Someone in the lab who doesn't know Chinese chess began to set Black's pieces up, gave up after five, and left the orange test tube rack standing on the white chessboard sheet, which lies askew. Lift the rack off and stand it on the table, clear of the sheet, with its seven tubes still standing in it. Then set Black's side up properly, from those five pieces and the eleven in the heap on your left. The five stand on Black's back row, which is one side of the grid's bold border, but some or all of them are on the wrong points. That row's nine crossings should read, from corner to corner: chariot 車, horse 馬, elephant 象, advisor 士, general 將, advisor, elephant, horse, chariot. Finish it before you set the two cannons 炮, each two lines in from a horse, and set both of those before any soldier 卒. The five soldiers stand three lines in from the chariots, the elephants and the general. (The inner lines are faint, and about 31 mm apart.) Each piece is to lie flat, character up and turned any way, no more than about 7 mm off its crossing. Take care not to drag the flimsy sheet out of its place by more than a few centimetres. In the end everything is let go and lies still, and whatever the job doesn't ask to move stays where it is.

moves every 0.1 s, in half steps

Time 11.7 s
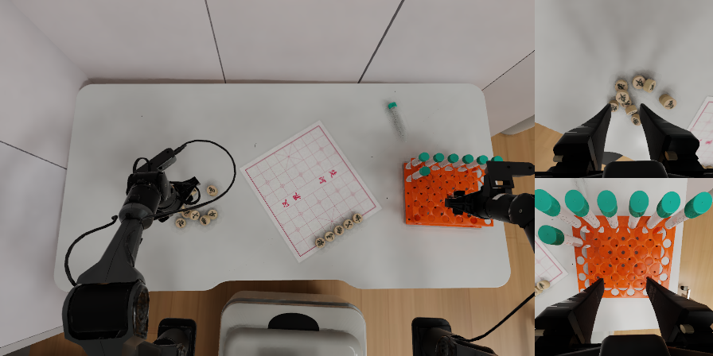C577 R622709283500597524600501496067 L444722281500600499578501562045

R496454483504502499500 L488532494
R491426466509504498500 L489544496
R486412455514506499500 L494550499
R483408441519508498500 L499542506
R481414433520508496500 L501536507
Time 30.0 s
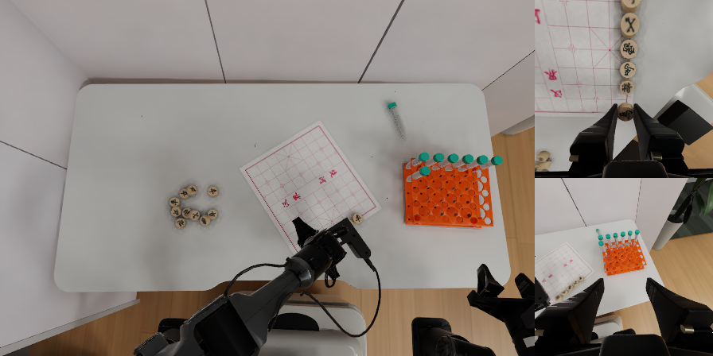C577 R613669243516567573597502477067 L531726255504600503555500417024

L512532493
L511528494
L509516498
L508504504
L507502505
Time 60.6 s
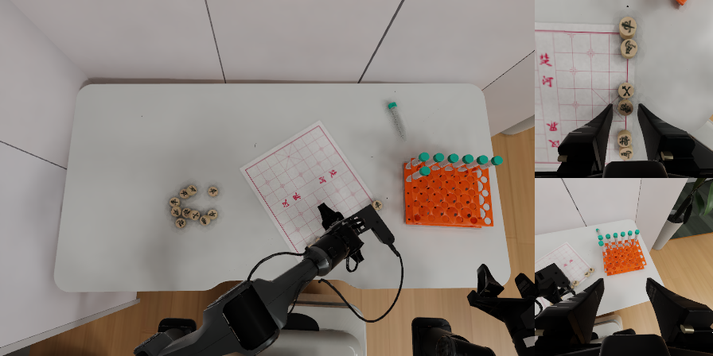C577 R613669243516567572597502477067 L550730266521597515555501417039

L500528497
L500518497
L499512496
L497510497
L497510497
L499510496
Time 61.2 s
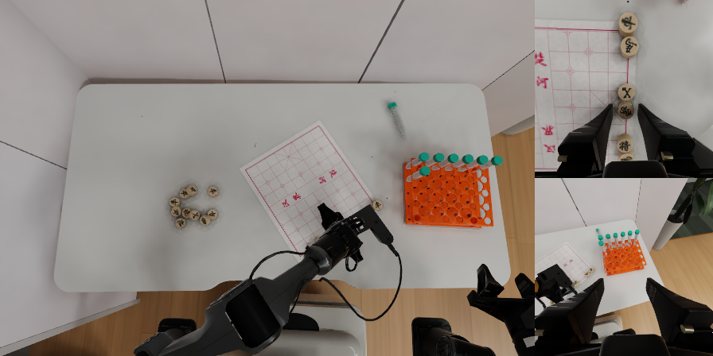C577 R613669243516567572597502477067 L550732267521597515555501417039

L497510497498502501492
L497508497498502501492
L499504498500500500465
L500502500500500500468
L501484502500500500477
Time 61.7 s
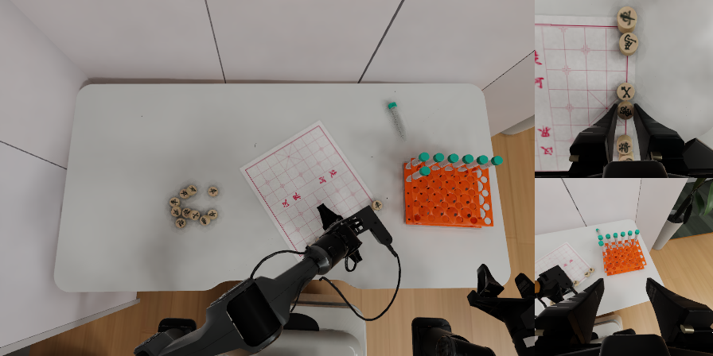C577 R613669243516567572597502477067 L550734266521597514555500416024

L501466502500500500477
L503448503500500500477
L505430503
L532440520
L553458534
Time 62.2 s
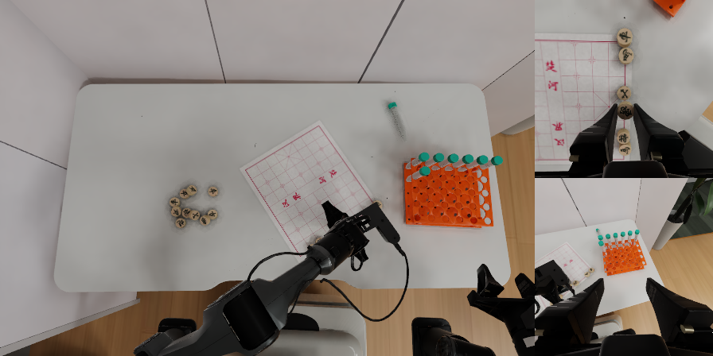C577 R613669243516567572597502477067 L554726268522597514554500416024

L567482544
L564502544
L534508526
L509504511
L497498503
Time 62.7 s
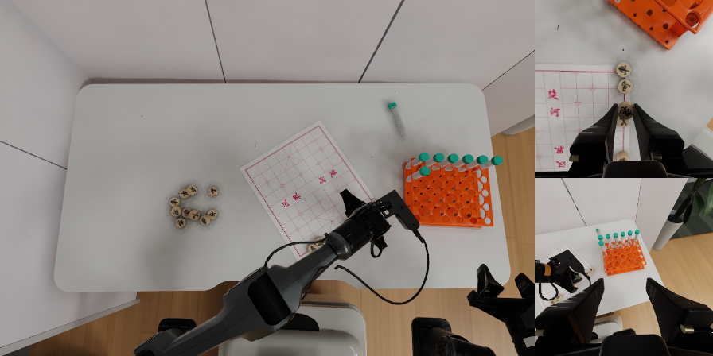C577 R613669243516567572597502477067 L564727274522597513554499416024

L497492503
L498492504
L498494501
L498496501
hold
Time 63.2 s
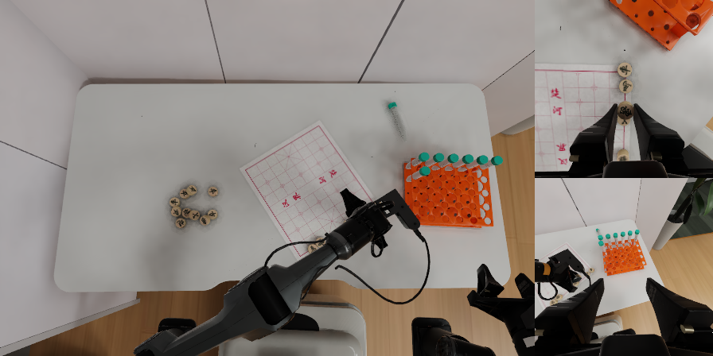C577 R613669243516567572597502477067 L563726274521597513555500416024

hold
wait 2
L500516500
L498532501
L498530501
L498524501
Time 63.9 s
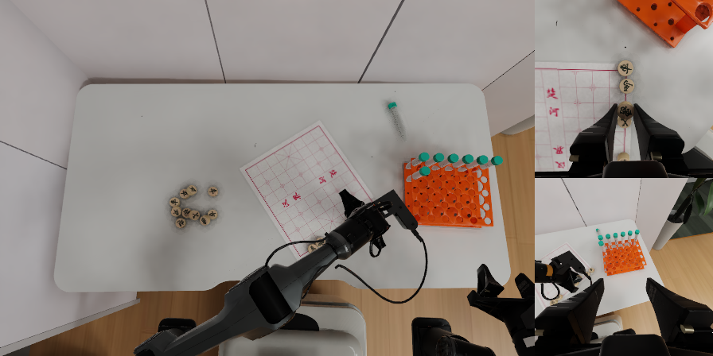C577 R613669243516567572597502477067 L563728274520597513555500416024

L501512502
L501506502
L501504502
L501504502
L501504502
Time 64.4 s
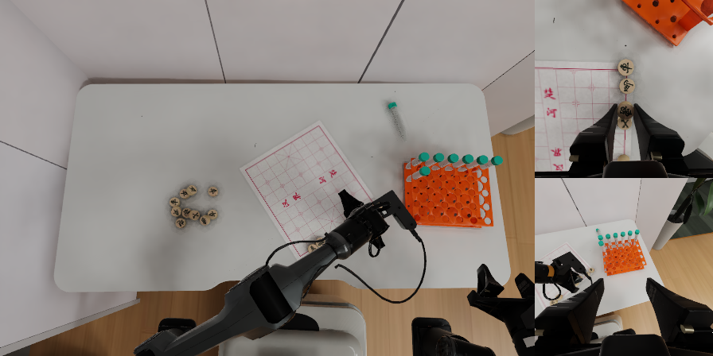C577 R613669243516567572597502477067 L563729274520597513555500416024

hold
L501512502
L500524500
L500526500
L499524498
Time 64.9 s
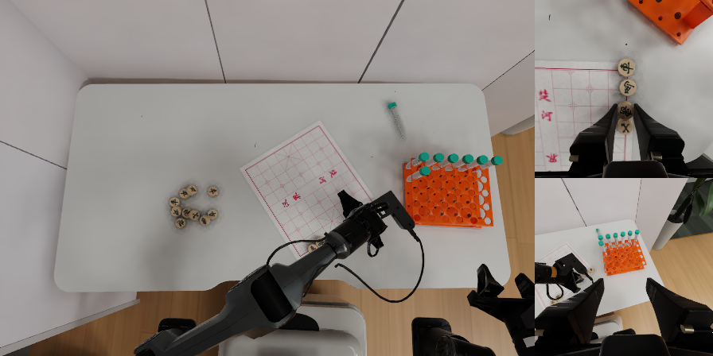C577 R613669243516567572597502477067 L563732274521597514555500416024

L499514498
L500506500
L500502500500500500504
hold
hold
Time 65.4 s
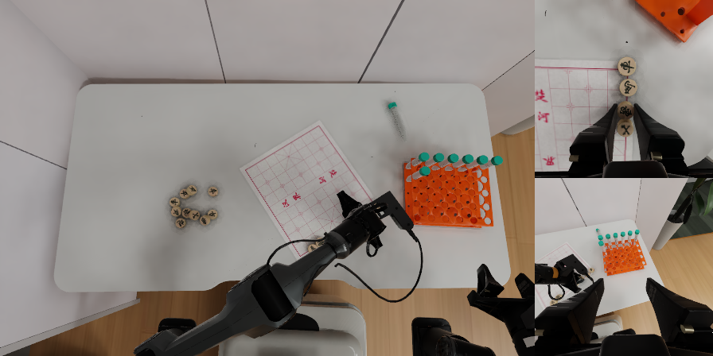C577 R613669243516567572597502477067 L563733274521597514555500416025

hold
L500502500498500501490
L500502500500500500514
L500500500500500500511
L500482500500502500506
L501464502
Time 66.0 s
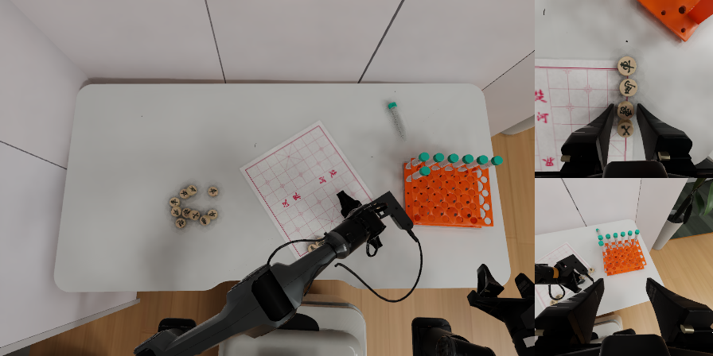C577 R613669243516567572597502477067 L563733274520597514555500416035

L496444498498500501504
L495424497
L456426471497498503500
L418440450497500505500
L390472432495500507500
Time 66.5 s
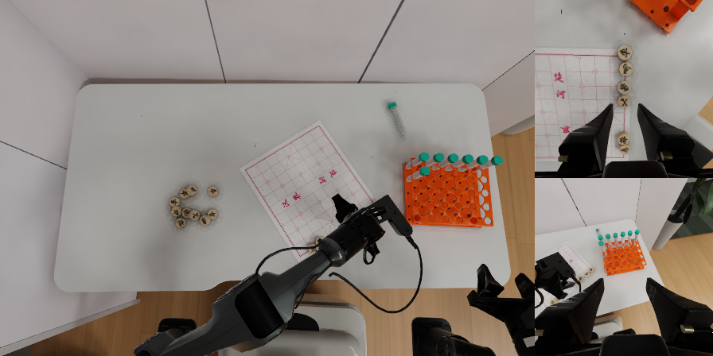C577 R613669243516567572597502477067 L554722268517598511554500416038

L384498430497498505500
L408512444
L429514457499498498500
L465504479
L488496494
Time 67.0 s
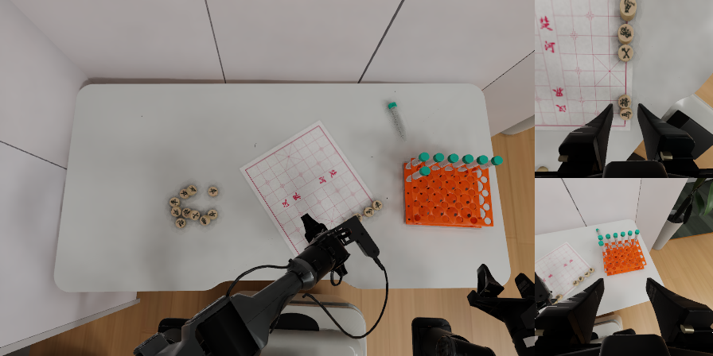C577 R613669243516567572597502477067 L537725258514599510554501416038

L501492502
L503492500
L502492499
L502492499
L503494500
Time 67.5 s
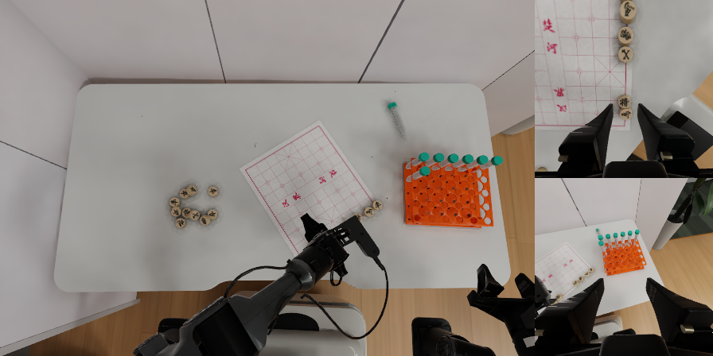C577 R613669243516567572597502477067 L537724258515598510554500416038

hold
hold
hold
L498516501
L497534500
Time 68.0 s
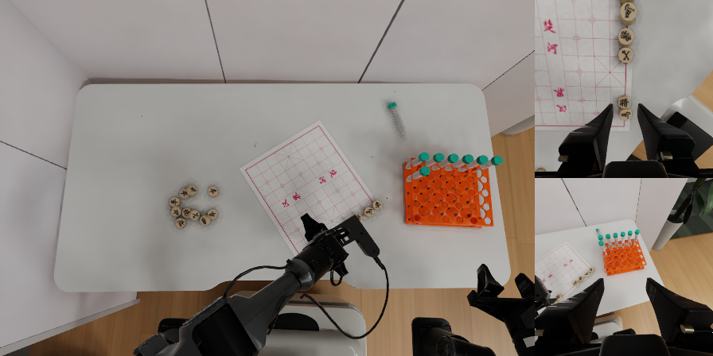C577 R613669243516567572597502477067 L538724258516598510555500416038

L497548500
L496556498
L497552500
L500542500
L499528498
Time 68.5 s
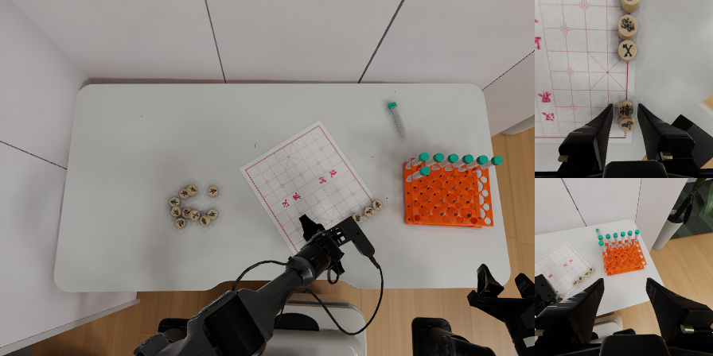C577 R613669243516567572597502477067 L538732259516598510555500416038

L499518498
L497512497
L497512497
L497512497
L497512497
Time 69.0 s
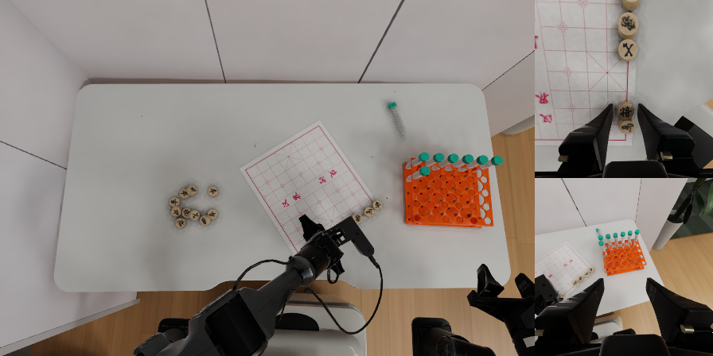C577 R613669243516567572597502477067 L538733259516598510555500416038

L497510497500500503493
L499506498500500503493
L499502498501500502465
L502500499501500502468
L502480499500500500477
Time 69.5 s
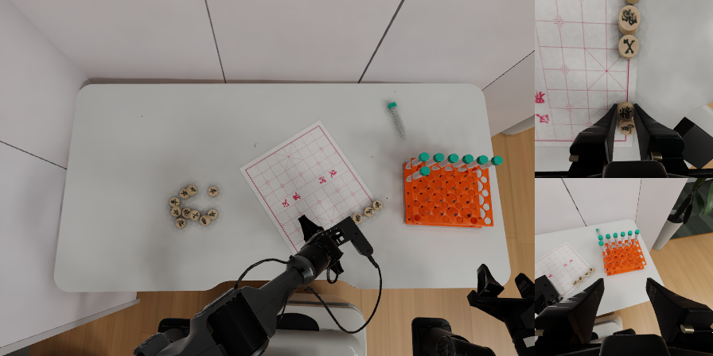C577 R613669243516567572597502477067 L537734258516598510555500417025

L501460502500500500477
L529446520500502500477
L559436537
L572454544
L565482542
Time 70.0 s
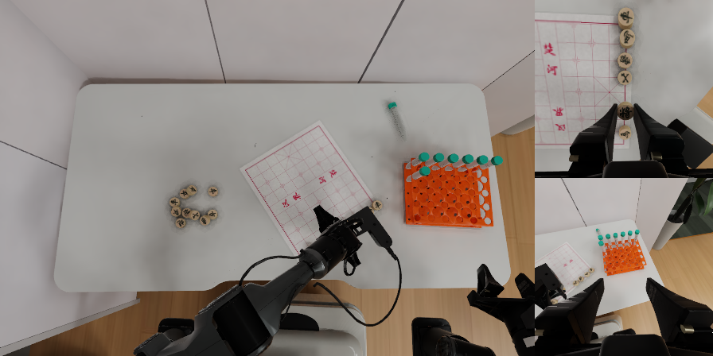C577 R613669243516567572597502477067 L548725264518598510555499416025

L535500523
L509504508498500507490
hold
L497496500
L500494500
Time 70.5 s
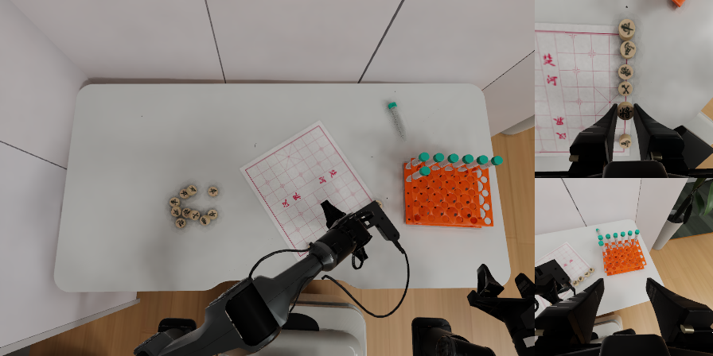C577 R613669243516567572597502477067 L550726266516598509555499417025

L499494498
L499496498
hold
hold
hold
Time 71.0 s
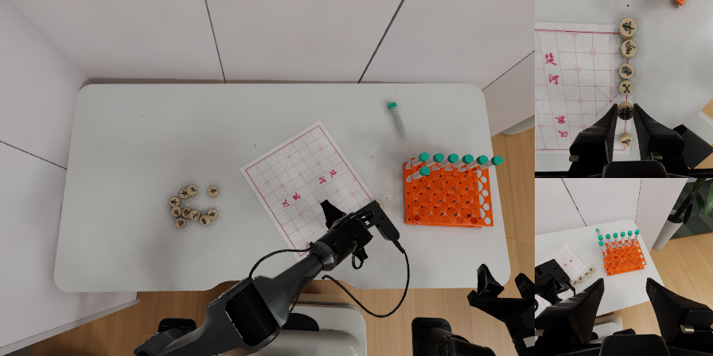C577 R613669243516567572597502477067 L550726266515598509555500417025

hold
L503514500
L504530499
L504528499
L504520499
L503510500
L502506499
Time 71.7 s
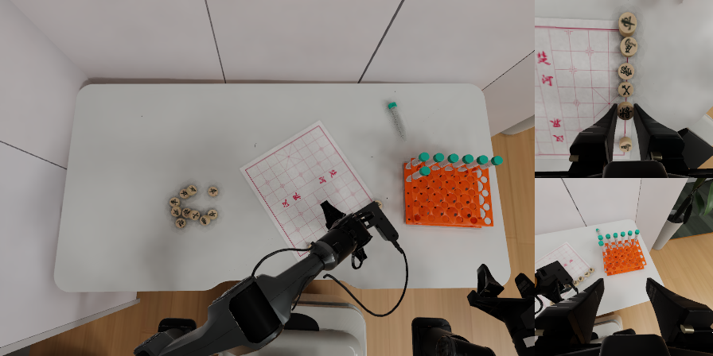C577 R613669243516567572597502477067 L550729266514599509555500417025

L500506500
L500506500
L502506499
hold
L500514500
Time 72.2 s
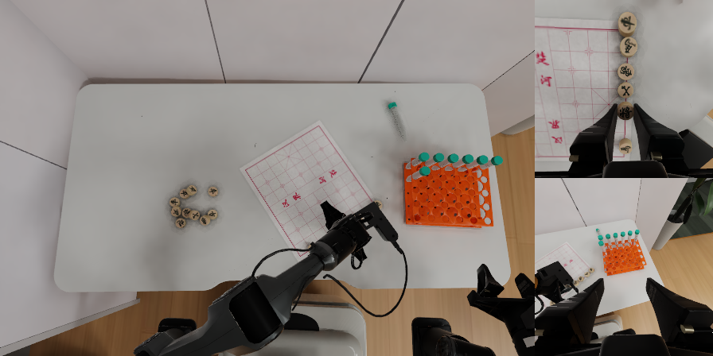C577 R613669243516567572597502477067 L550730266515598510555500417025

L500524500
L500526500
L499522498
L499512498
L500504500
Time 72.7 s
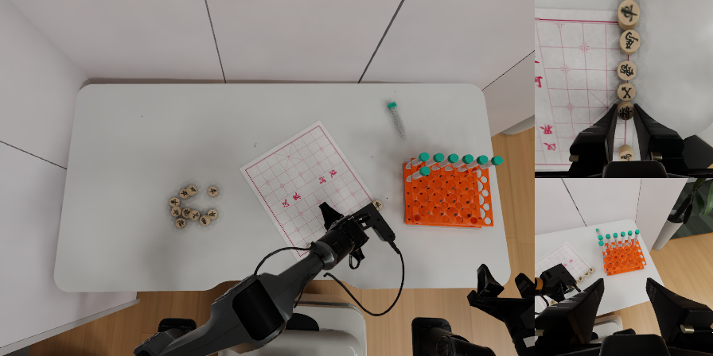C577 R613669243516567572597502477067 L550733266515598510555500417025

L500502500500500500504
hold
hold
L500502500500500500490
hold
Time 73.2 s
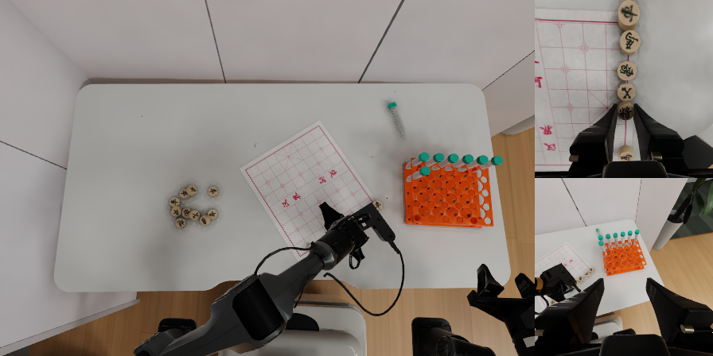C577 R613669243516567572597502477067 L550733266515598510555500417025

L500500500500500500514
L500500500500500500511
L500482500500500500506
L500466500
L494444502500498500500
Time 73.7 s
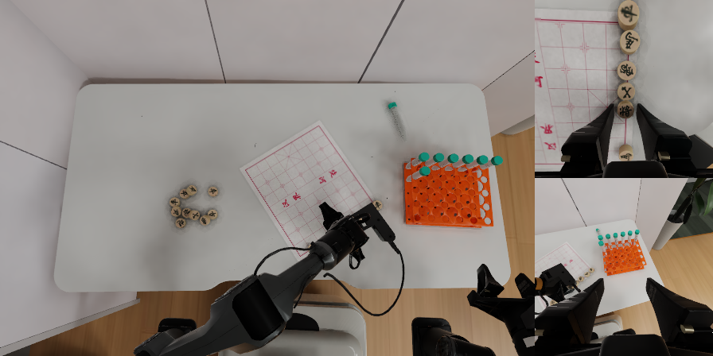C577 R613669243516567572597502477067 L550732266515598510555500417035

L488426504500496497500
L445424511501488494500
L401434518498478491500
L361460528498468491500
L349476533499462486500
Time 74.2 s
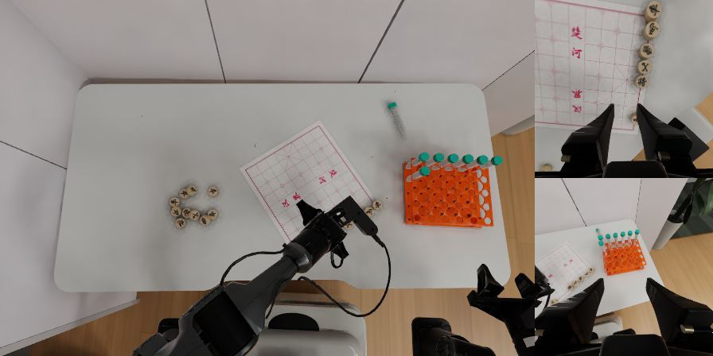C577 R613669243516567572597502477067 L533721268516598511565498424035

L348484531502458483500
L349486530502456483500
L350488532503452482500
L350488532503450482500
L349490533505446481500
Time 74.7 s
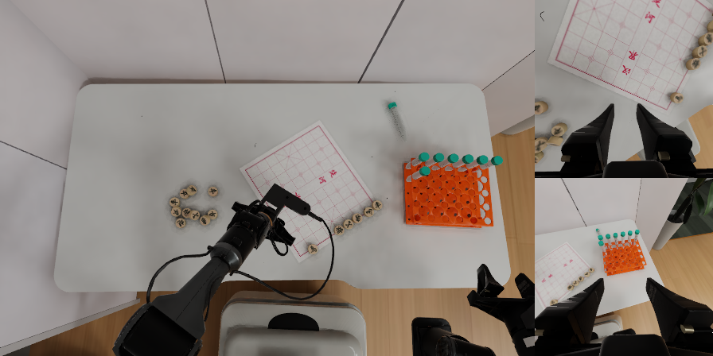C577 R613669243516567572597502477067 L500720272521596517586490449035

L348490531506444482500
L346490533507440484500
L345490531507440484500
L345492531509438485500
L343494529509436485500
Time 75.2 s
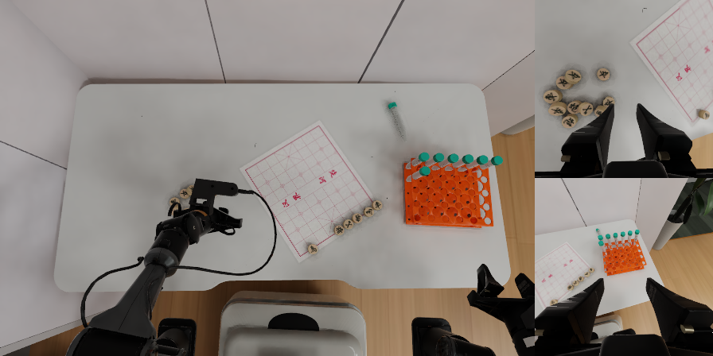C577 R613669243516567572597502477067 L471720277521594528597482485035

L348502528508438488500
L352506527508442491500
L381512522508454494500
L407518516505464496500
L448514509503480497500
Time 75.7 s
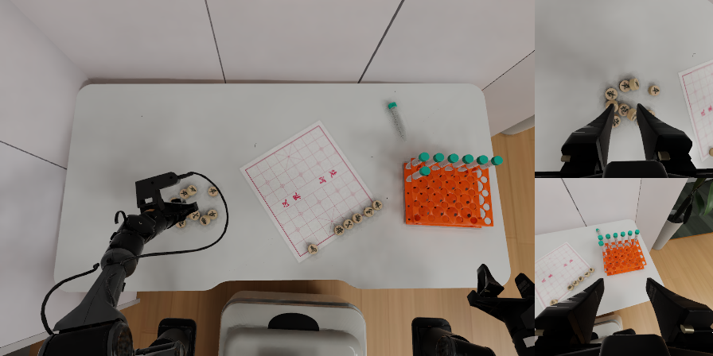C577 R613669243516567572597502477067 L443722282513591540595477522035

L475508505500490497500
L491502502
L496502501
hold
hold
hold
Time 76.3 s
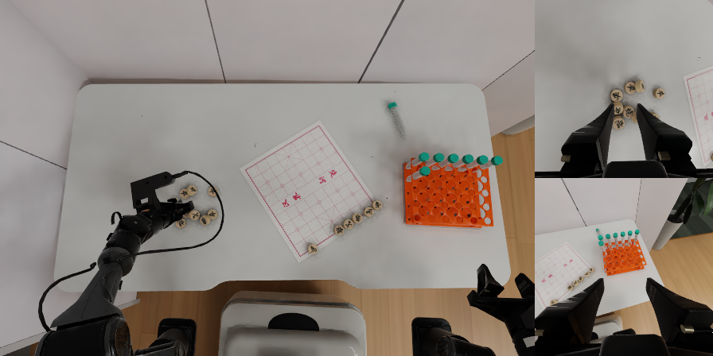C577 R613669243516567572597502477067 L441722282513591540594476525035

hold
hold
hold
hold
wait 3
L495506491492474494510
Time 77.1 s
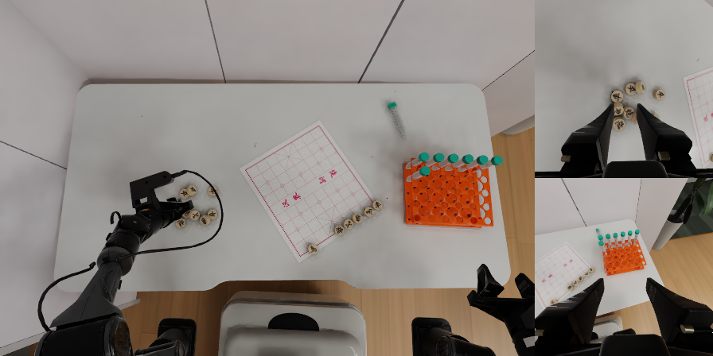C577 R613669243516567572597502477067 L441722282512591540593475526037

L492512484483448488510
L488518479479436486505
L491520479477438488500
L493518485484454493500
L497518490488468494500
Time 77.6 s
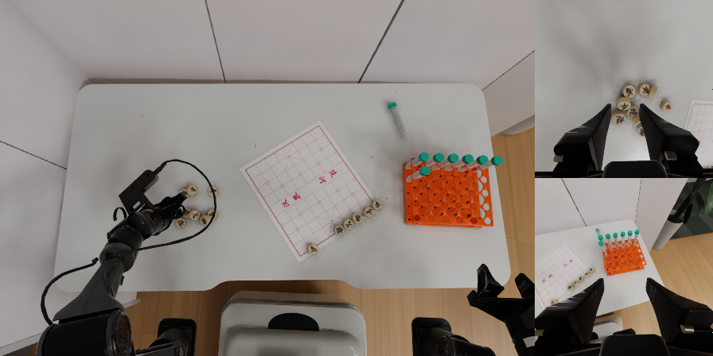C577 R613669243516567572597502477067 L438726278506595531573474564044

L505528496493484498500
L510540502
L510540510
L509534514
L504518512
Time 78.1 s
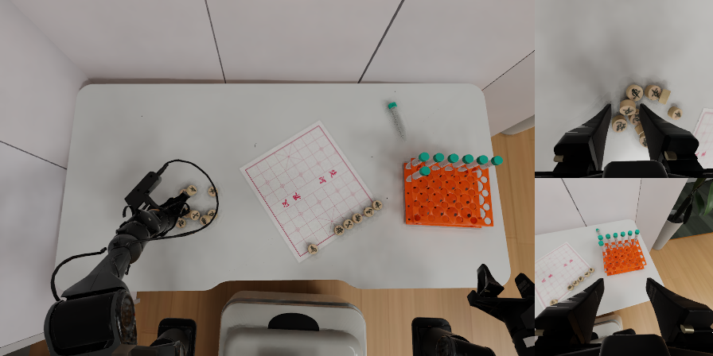C577 R613669243516567572597502477067 L440733278506596528569476568044

L502506509
L501500507
L501500507
L502498506
L501498504
